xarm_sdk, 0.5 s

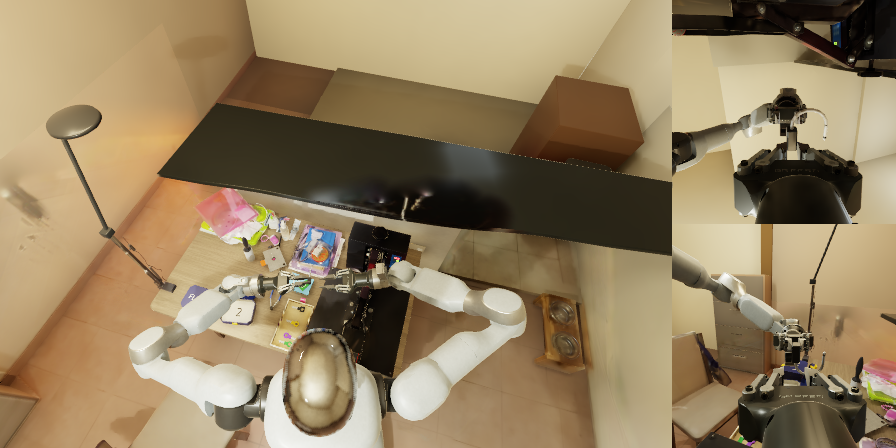R 398 8 337, 2 98 -20, 100 -1 4, 29. L 403 58 352, -2 -97 23, 100 -2 3, 14. Camera -101 -20 1455, 56 -2 -83, -2 -100 1
right.set_servo_cartesian([397.7, 8.2, 337.3, 169.3, -78.0, 99.7])
right.set_gripper_position(241)
left.set_servo_cartesian([403.1, 58.4, 352.0, 7.2, 76.5, -83.9])
left.set_gripper_position(118)

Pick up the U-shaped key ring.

right.set_servo_cartesian([401.1, 38.5, 338.9, 175.2, -76.1, 92.2])
right.set_gripper_position(245)
left.set_servo_cartesian([403.4, 58.5, 352.2, 7.5, 76.5, -83.6])
left.set_gripper_position(0)
